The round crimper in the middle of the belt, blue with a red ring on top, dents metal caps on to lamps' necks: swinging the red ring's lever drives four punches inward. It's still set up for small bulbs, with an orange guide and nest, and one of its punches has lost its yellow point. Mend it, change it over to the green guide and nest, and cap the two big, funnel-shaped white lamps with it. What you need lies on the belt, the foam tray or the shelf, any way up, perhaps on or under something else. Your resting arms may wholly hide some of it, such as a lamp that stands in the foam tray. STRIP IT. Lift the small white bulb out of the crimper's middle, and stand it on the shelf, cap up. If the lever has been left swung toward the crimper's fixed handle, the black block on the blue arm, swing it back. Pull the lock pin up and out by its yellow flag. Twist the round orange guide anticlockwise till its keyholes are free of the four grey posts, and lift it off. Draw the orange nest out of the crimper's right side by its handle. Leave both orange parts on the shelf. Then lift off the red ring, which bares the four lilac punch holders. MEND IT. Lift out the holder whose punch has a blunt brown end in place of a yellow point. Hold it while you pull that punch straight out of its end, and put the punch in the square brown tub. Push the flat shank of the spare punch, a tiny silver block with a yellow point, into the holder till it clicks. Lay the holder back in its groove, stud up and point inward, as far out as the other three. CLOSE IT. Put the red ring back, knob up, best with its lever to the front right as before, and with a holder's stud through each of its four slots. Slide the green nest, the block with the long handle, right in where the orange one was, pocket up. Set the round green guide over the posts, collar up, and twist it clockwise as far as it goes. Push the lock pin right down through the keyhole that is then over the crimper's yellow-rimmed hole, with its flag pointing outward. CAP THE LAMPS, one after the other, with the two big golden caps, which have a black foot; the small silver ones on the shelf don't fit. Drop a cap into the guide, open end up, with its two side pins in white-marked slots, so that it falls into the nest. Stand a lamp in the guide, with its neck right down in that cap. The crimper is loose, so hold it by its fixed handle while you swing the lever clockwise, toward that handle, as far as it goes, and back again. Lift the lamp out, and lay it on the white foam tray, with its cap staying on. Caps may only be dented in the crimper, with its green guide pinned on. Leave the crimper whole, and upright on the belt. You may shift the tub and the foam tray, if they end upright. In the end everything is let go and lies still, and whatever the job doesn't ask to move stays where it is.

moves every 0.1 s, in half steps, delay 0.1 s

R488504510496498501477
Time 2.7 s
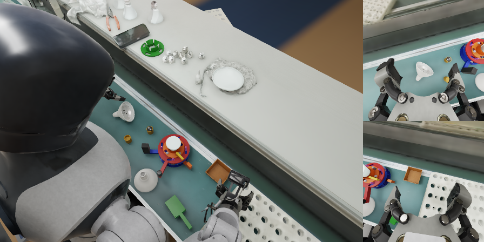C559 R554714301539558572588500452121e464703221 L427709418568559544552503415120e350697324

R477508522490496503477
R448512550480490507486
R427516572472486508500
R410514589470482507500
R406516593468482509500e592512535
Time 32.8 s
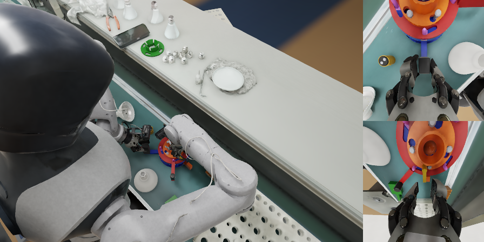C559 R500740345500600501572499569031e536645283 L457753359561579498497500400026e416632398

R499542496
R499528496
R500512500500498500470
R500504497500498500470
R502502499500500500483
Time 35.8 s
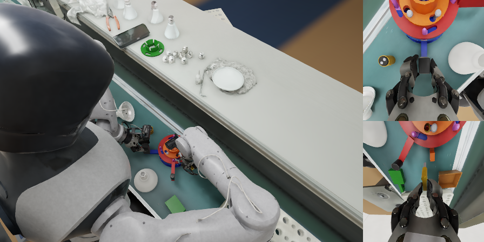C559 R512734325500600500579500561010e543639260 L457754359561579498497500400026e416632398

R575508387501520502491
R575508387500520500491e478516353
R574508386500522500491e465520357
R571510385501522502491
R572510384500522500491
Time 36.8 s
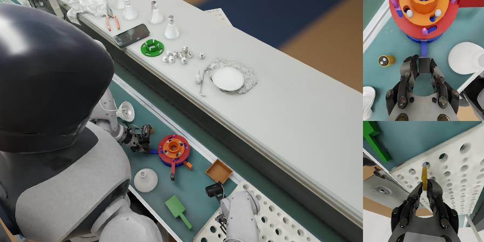C559 R546739274500600501593500536010e527643205 L457754359561579498497500400026e416632398

R505522490
R503532495
R500542497
R500548497
R499540496
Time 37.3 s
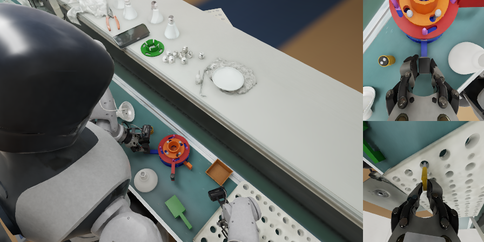C559 R548748272500600501594499533010e528643206 L457754359561579498497500400026e416632398

R497528497
R500512500
hold
hold
hold
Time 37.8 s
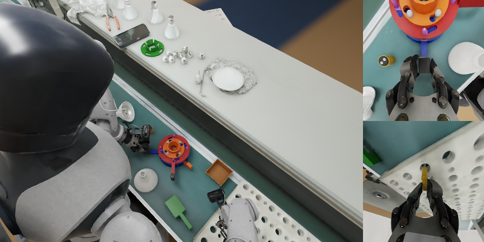C559 R547751272500600501594500533010e530643209 L457754359561579498497500400026e416632398

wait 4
R500500500499500498521
R500500500499500498521
R498500501500498500516
hold
R500484500
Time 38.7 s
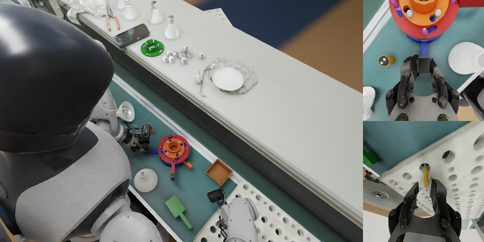C559 R548751272500600500594500534029e530643209 L457754359561579498497500400026e416632398

R500468500
R501456504
R501454507
R496466514504502499500
R494480518
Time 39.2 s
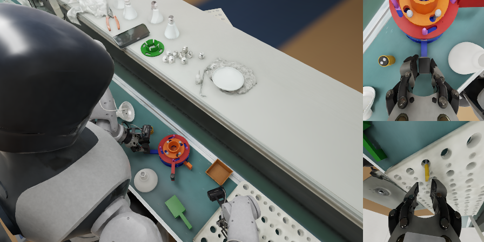C559 R547743272500600500594500534030e528643206 L457754359561579498497500400026e416632398

R469490547508502504540
R449494579514502504540
R433496601517500504536
R426500604518500506517
R423500607518498506507
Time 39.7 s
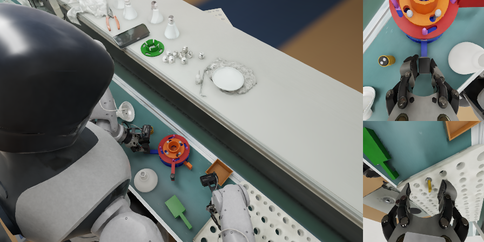C559 R535741292497599513596499529078e533643214 L457754359561579498497500400026e416632398

R422500605516498507500
R421498608518500506500e528530570
R421498608518500506500e524540572
R414502606518500509500
R418502608516500507500
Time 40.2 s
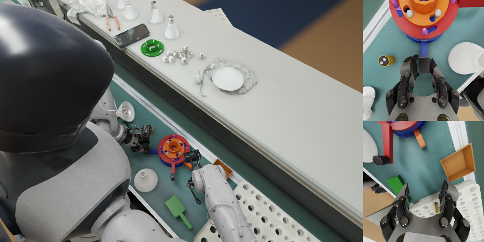C559 R518740317494596528596498527079e540647230 L457754359561579498497500400026e416632398

R423502607518500506500
R421500608518500506500e500550584
R428500598515500506500e492554575
R433502588515500506500
R449502569512500505500
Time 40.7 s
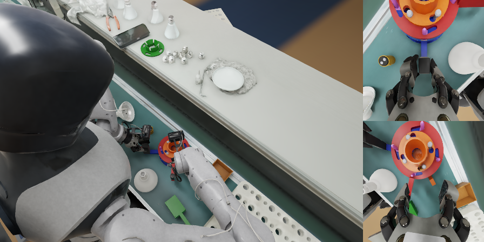C559 R500740344490590543597499524079e541657250 L457754359561579498497500400026e416632398

R457500555508500504500
R474500538506502500500
R481500524
R492502512
R498500504e497510497
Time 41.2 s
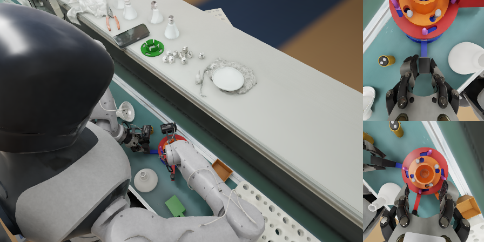C559 R492740354489587548597499524079e539662260 L457754359561579498497500400026e416632398

Re498508494
hold
hold
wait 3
R499514508501498502500
R497528515
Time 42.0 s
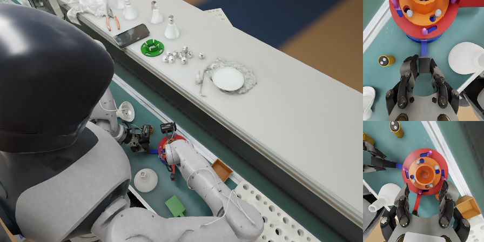C559 R492740355489587549597499524079e539663260 L457754359561579498497500400026e416632398

R494540521500498500500
R489546525
R491536518
R493524511
R495510507500498500460
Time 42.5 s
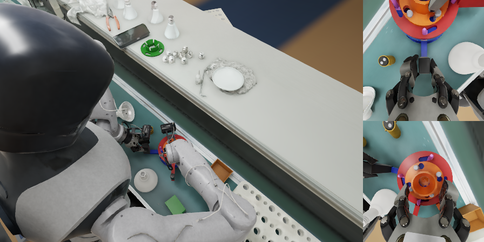C559 R491749359488587549597499525079e537667265 L457754359561579498497500400026e416632398

R497504503500498500460
R498502501500500500460
R498502501500500500460
R498500501500500500460
hold
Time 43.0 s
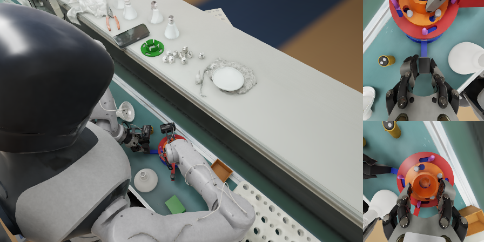C559 R491749360487587548597500526067e536667265 L457754359561579498497500400026e416632398

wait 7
R500500500500492500490
R500500500500484500490
R500498500500474500490
R500498500500466500490
R500498500502468499490
R500498500502472499490
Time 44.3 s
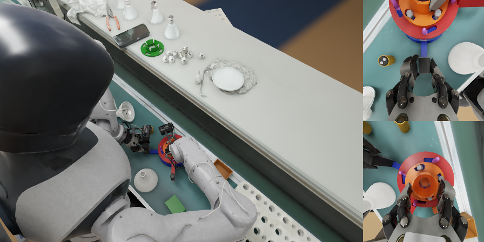C559 R490749360477587545589500545067e537665266 L457753359561579498497500400026e416632398

R501498502500482500490
R504498505500490500490
R503498503
Re499506496
hold
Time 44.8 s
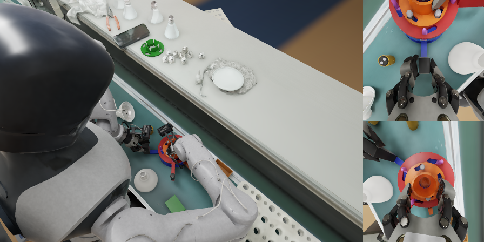C559 R490749360472587541583500556067e537663267 L457753359561579498497500400026e416632398

hold
hold
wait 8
R500500500500502500490
hold
R498498501500498500490
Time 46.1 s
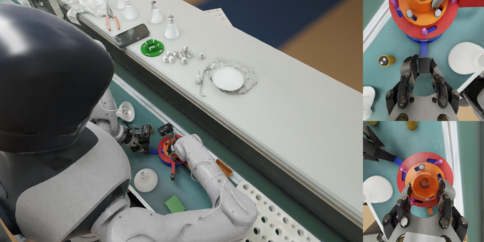C559 R491749360472587542583500555067e537664267 L457753359561579498497500400026e416632398

R500496500500500500490
R504492502500506500490
R503490503
R498492504500500500490
R501494504502496499490
